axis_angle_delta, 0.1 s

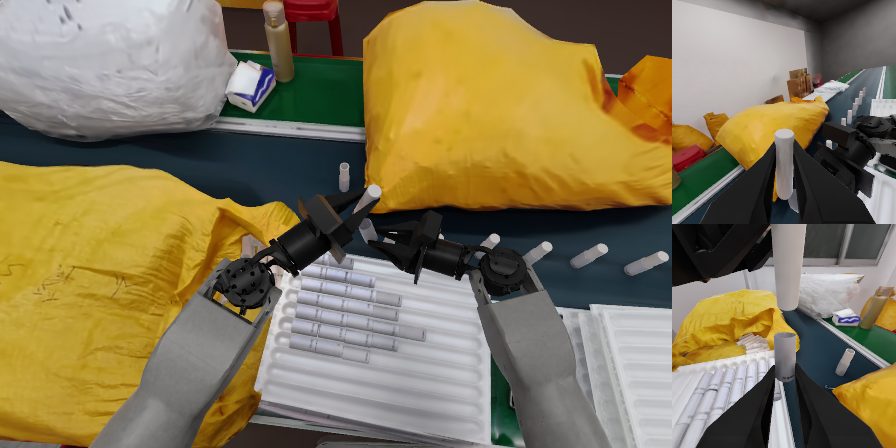R 570 94 178, 35 92 -14, 93 -36 -1, 23. L 578 117 307, 61 -79 5, -77 -61 -19, 19. Camera 315 157 767, 43 2 -90, 1 -100 -1

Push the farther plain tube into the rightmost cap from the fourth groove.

right position: 0.4 -1.0 -0.1; rotation: -0.34 0.08 -0.94 1.2; gripper: 0.0
left position: 0.3 -0.8 -0.9; rotation: 0.11 -0.05 0.99 0.5; gripper: 0.0
